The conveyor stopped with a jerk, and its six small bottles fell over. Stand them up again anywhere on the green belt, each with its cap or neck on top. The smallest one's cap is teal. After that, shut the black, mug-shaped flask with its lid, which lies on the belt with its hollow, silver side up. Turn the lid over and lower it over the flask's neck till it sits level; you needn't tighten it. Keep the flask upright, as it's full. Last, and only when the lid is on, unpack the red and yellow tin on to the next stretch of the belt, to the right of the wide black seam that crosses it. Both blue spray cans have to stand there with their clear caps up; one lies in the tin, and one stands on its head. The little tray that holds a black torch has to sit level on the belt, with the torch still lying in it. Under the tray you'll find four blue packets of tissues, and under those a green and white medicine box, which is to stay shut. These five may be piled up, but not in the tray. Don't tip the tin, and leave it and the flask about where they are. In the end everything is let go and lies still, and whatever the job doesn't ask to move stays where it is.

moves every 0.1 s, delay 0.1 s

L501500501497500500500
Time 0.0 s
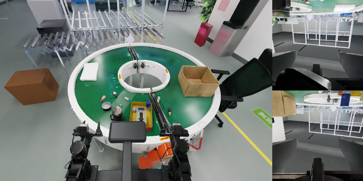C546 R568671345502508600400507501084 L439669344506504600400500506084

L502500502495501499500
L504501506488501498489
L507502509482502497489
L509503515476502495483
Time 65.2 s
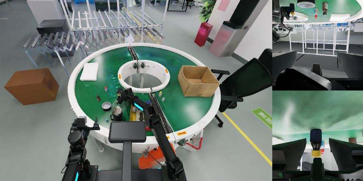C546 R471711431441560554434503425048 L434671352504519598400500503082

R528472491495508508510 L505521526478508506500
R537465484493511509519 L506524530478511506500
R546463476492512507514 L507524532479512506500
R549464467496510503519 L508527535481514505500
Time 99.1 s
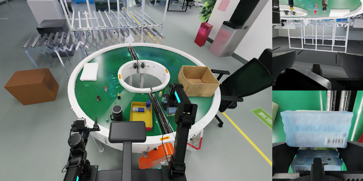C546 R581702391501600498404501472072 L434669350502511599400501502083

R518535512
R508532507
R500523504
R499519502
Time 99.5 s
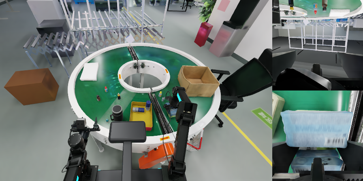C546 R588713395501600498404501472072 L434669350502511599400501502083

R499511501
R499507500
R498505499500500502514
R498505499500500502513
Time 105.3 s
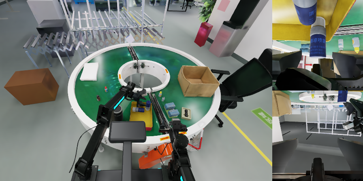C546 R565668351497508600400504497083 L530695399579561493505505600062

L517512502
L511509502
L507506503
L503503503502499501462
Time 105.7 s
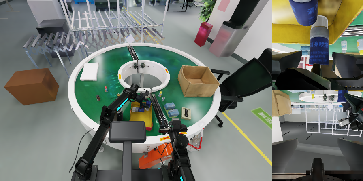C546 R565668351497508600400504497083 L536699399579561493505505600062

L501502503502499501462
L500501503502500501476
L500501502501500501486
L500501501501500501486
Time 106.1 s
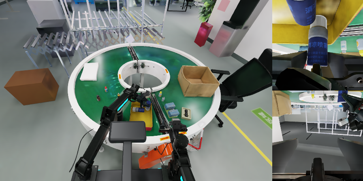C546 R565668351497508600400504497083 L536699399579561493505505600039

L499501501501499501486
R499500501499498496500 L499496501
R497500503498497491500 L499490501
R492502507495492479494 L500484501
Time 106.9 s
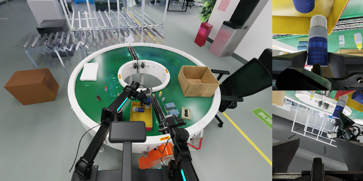C546 R561666356487518598411542481074 L536691400579561495503505600039

R481506517498474453492 L481473499470489491490
R480506517501471454494 L477478499460484492490
R480507518503470455500 L477480498455481494490
R480506518507468456500 L482485495453480497490
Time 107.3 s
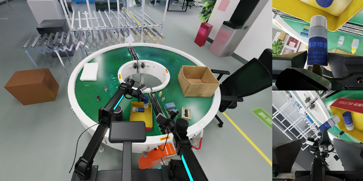C546 R553665364471530591458581460064 L529684399585551487488542590039

R480506518510466458500 L486485495454480499490
R479507518513465461500 L490487494454480501490
R478507518516464463500 L491490494453480503490
R478507518520464466500 L493491494454480504490
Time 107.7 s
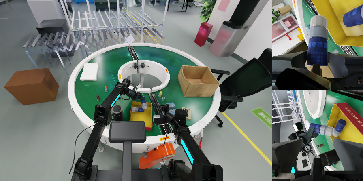C546 R545666372453536580519593469064 L524681397589543484469583546039

R478507518522463468500 L494491493454481504490
R477508518524465472500 L496491494461483503490
R477508517525467475500 L497491495468486502490
R476510516521474482500 L499491498479490501490
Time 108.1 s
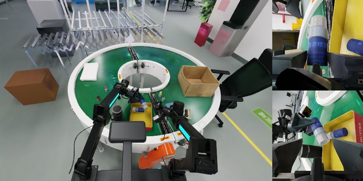C546 R536667379435536567557581512064 L523680396591539484459591489039

R475511516516480487500 L500490499487494500490
R479509512509488493500 L500491500494497499490
R484508508503494498500 L500492500498499498490
R491506502 L500492500
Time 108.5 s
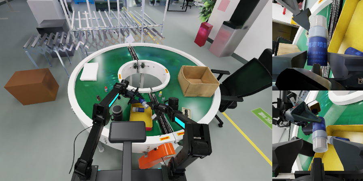C546 R527670384426534558562568539064 L523679396591538485459586471039

R496506500 L500492500
R498505499 L500492500
R498506499 L500492500
R498505499 L500494500
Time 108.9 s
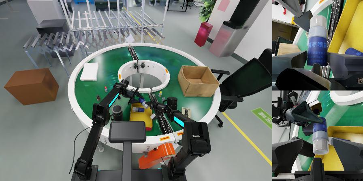C546 R526671384425533558562567541064 L523678396591538485459587471039

R499505498 L500497500
R499504498
R499504498
R499503499
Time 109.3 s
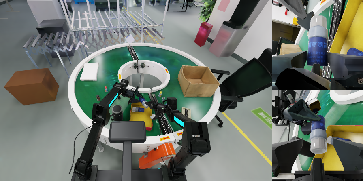C546 R526671384425534557561568540064 L523677396592537485460587472039

R499502499
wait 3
R499502500
R497503501500501500500
R493504504501502501500
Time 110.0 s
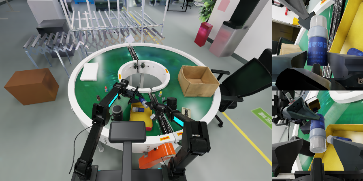C546 R526672384425534557561568540064 L523677396592537485461588472039

R492505507502503501500
R490506511
R489505514
R491503512
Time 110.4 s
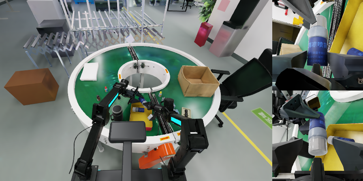C546 R521675386425533558561569539064 L523677396592537485461588472039

R494499510
R498498507
R500498505
R502498503501501500462
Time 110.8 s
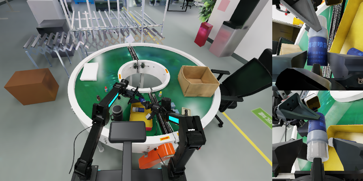C546 R519676388426533558561569539064 L523677396592537485461588472039

R502497503501501500462
R501497503501501500475
R502498503501501500485
R502498503501501500485
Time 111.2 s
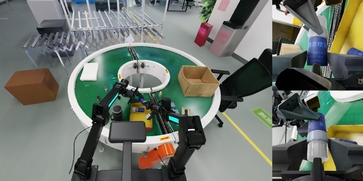C546 R519676388426533558561569539041 L523677396592537485461588472039

R502498503501501500485
R501498502
R501498502
R501498501
R500499501
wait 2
L501500499499501500524
L501500499499501500524
L500503499499500501517
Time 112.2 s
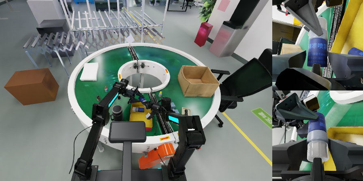C546 R519676389427532560562569538041 L523676396592536484461588472051

R498502496 L499506502
R498502496 L499503503
R498501497 L499501503
R498501497 L499501502
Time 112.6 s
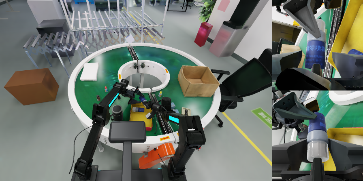C546 R520676389427532560562569538041 L523677395592536484461587472061

L495499502
L490497503
R503501498496501501490 L480493504
R507502497492502502490 L474491504
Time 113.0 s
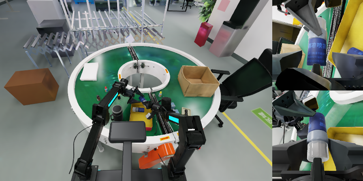C546 R519676389426533559561569538041 L521676396592537485460587472061

R517503493483507505490 L469486500503500502507
R525503490475511508490 L468483497505499504507
R534504485466517511490 L467481492510498508511
R539506480460521513490 L467480489514498510508
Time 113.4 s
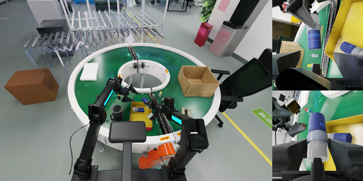C546 R526676387430542558560578516041 L509671396590541488457587474068

R542508476457524514490 L466484487518497511511
R543509474456526514490 L465488486520497511507
R543509472457528513490 L463491485523496511506
R542509471457530512490 L463492484524496511500
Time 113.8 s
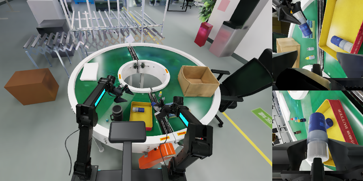C546 R544678382439561551544579459041 L497666389583555501445583489080

R543509470458531512490 L463493483526495511500
R544510469458532511490 L462494482528495511500
R546513469459531510490 L461494481529494512500
R547515471460531509490 L459495480530493512500
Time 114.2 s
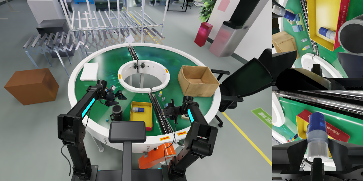C546 R562681374449577538511550414041 L483665380573564524433574508082

R548522476465526507490 L458496478532491513500
R549528481469522506490 L456496477533490514500
R539532489478514504490 L454495477534488515500
R528531494486509502490 L452496476534486515500
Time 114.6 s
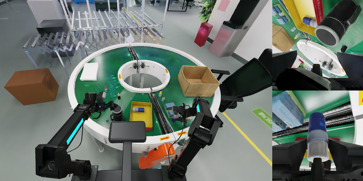C546 R583692369454586520479512403041 L467667369557561555419554524082

R513523497493504501490 L451497475534484516500
R505516498497502500490 L451496475534483516500
R500508498 L453495476533481516500
R499505497 L454495476532480515500
